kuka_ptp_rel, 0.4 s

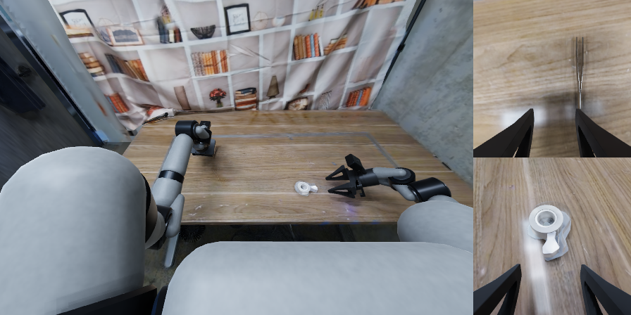R joints 24 61 23 -111 23 -1 -80, 424 -283 51, 16 80 -58, 98 -21 -1, 55. L joints -13 12 -4 -99 24 76 8, 607 196 40, 49 -5 -87, -11 -99 0, 39. Torso joints 708. Base. Camera 65 58 560, 70 1 -71, 0 -100 0

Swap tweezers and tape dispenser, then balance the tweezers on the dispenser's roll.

R: PTP_REL {A1 -2.25, A2 -0.14, A3 -3.16, A4 0.26, A5 -1.37, A6 -0.75, A7 0.15}
R: GRIP(54.0)
L: PTP_REL {A1 -0.66, A2 -2.53, A3 -0.05, A4 2.07, A5 -4.95, A6 -0.37, A7 -2.55}
L: GRIP(38.7)
